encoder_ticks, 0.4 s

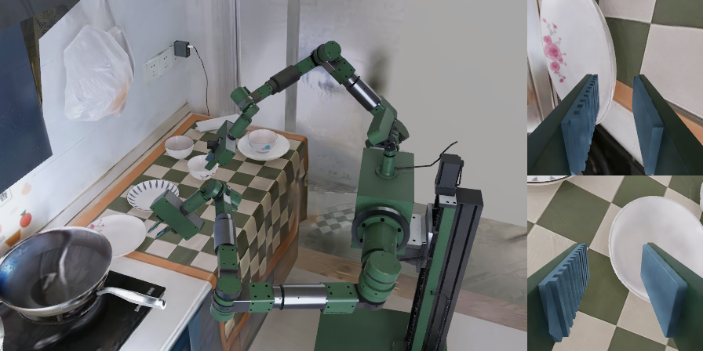R joints 43 90 -40 -73 111 57 46, 696 -151 101, 57 -3 -82, 23 -95 20, 36. L joints -11 67 -4 -93 -58 82 19, 759 221 72, 70 -2 -71, -71 1 -70, 23. Torso joints 495. Base. Head -7 39. Camera 144 1452 1198, 18 -81 -56, -98 -21 0
2533,3071,1595,1216,3314,2695,2576,36,1924,2814,2004,985,1383,2978,2263,23,495,0,0,2048,1965,2492

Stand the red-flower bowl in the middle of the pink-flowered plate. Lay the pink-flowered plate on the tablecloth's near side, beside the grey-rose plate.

2493,3086,1579,1236,3298,2669,2584,36,1946,2824,2023,1039,1404,2933,2282,22,495,0,0,2048,1965,2491
